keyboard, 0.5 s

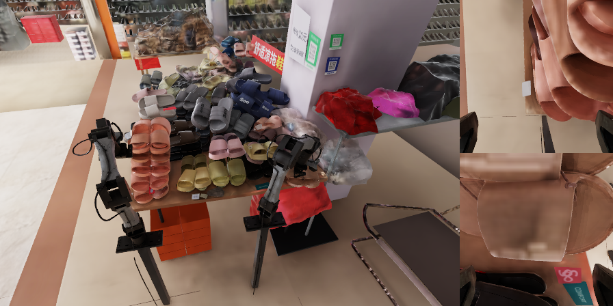R 388 977 1033, -15 96 23, -15 21 -97, 98. L -531 749 881, -12 87 48, 98 3 19, 98. Camera 1072, 0 64 77, 100 0 0

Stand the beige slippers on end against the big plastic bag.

R> d1 f4 w7 k2 j1
